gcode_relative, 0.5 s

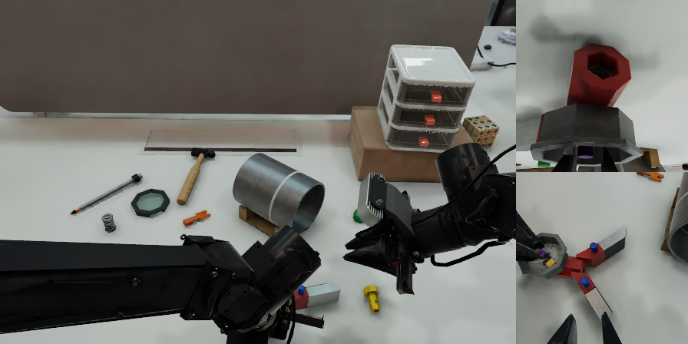R 355 -137 131, 22 77 -60, 96 -27 0, 18. L 303 -7 63, 49 -13 -86, 26 97 1, 17. Camera -43 1 606, 77 0 -63, 0 -100 0

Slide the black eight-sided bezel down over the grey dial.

T1 G91 G1 X0.0 Y0.0 Z0.0 A0.0 B0.0 C0.0 S17.5
T2 G91 G1 X-1.0 Y0.8 Z6.4 A0.0 B0.0 C0.0 S16.1
